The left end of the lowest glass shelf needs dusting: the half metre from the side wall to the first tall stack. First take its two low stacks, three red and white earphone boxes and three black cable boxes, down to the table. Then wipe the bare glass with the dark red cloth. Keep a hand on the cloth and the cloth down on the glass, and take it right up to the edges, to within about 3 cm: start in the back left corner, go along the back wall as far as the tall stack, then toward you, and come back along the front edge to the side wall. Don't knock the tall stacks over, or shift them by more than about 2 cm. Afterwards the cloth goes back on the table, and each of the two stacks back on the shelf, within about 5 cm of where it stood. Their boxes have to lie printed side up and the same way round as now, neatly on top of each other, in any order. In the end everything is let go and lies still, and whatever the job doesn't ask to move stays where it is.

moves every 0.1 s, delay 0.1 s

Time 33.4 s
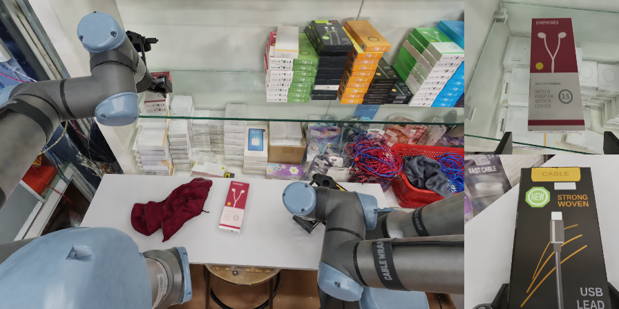C549 R566690354539585535567500425088 L435615410495584554600500509087

L498503521
L498502520
L498504520
L498505521
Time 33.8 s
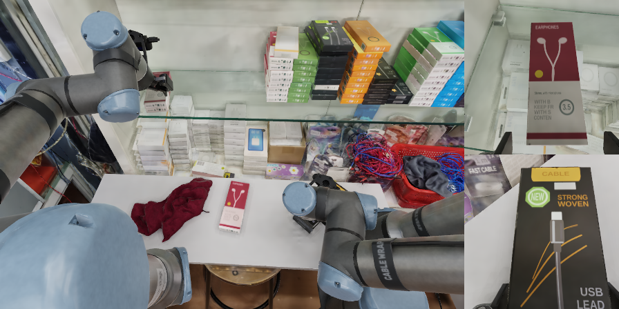C549 R566690354539585535567500425088 L435616415495584554600500509087

L498506522
L498507523500499500500
L498507523
L498507523
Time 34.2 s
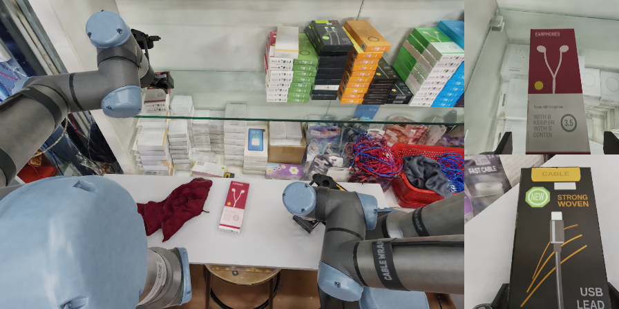C549 R566690354539585535567500425088 L434617419495584554600500510087

L498510521
L498513519
L498516517
L499518516
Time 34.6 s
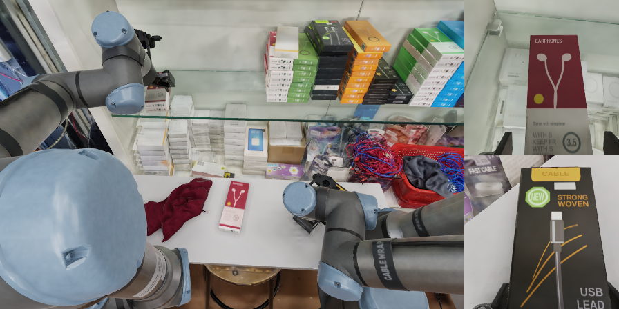C549 R566690354539585535567500425088 L434620425495584554599500510087

L499517514
L499518514
L499519513
L499520513
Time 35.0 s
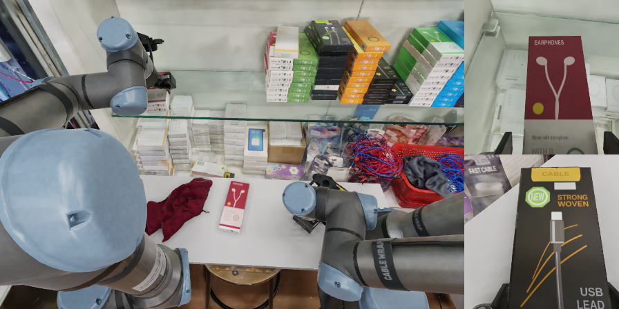C549 R566690354539585535567500425088 L433624428495584554599500510087

L499517511
L499513508500500500460
L500508505500500500460
L500505502500500500460
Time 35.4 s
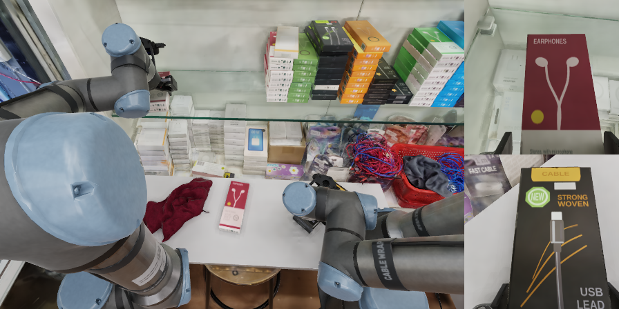C549 R566690354539585535567500425088 L433627431495584554599500510087

L500503501
L500502500499500500460
L500502500499500500460
L500502500499500500460
